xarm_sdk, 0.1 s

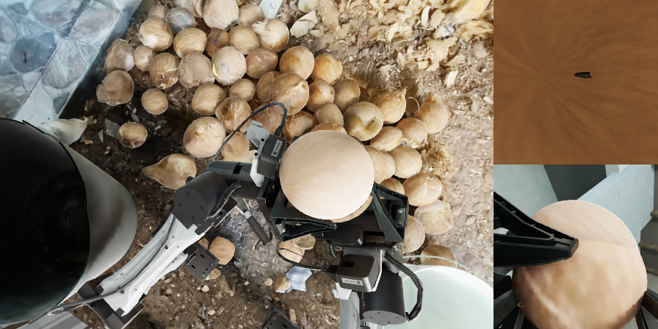R 299 49 690, 7 76 65, 47 -60 65, 81. L 297 57 676, 44 -79 44, -87 -25 42, 98. Camera 200 129 1099, 12 10 -99, 63 -78 0
right.set_servo_cartesian([298.6, 48.9, 690.4, 45.1, -23.6, -163.8])
right.set_gripper_position(698)
left.set_servo_cartesian([297.2, 57.2, 675.9, 43.8, -52.9, 68.9])
left.set_gripper_position(848)

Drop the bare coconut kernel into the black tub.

right.set_servo_cartesian([298.6, 48.7, 690.8, 45.0, -23.6, -163.8])
right.set_gripper_position(574)
left.set_servo_cartesian([293.4, 61.6, 694.5, 40.1, -53.5, 72.7])
left.set_gripper_position(850)
